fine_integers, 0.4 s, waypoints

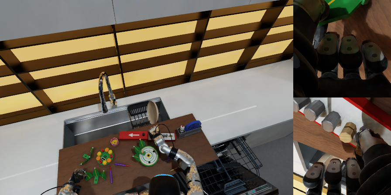R 399 17 54, 1 -10 -100, -91 -42 3, 13, tips 14 -93 141, 11 -116 139, 12 -90 92, 28 -90 92, 44 -95 87. L 152 423 62, 25 -74 -62, 68 59 -44, 4, tips -4 104 130, -7 119 129, 0 97 84, 14 99 85, 28 102 82. Camera -56 61 1038, 63 1 -78, 1 -100 -1
39867,1726,5399,25835,-16472,876,1303,1449,-9307,14118,1114,-11642,13893,1168,-9041,9225,2806,-9019,9229,4381,-9455,8727,15152,42330,6162,7827,23034,-9354,384,-443,10403,12991,-692,11888,12923,16,9704,8415,1361,9863,8472,2837,10170,8185

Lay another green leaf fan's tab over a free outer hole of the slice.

40114,1963,7995,25972,-16591,1018,607,1430,-9247,14150,1113,-11654,13900,1167,-9043,9219,2806,-9019,9229,4380,-9455,8727,15346,42274,7826,7940,23037,-9347,0,-456,10357,13020,-695,11920,12942,16,9704,8414,1361,9863,8472,2837,10170,8184
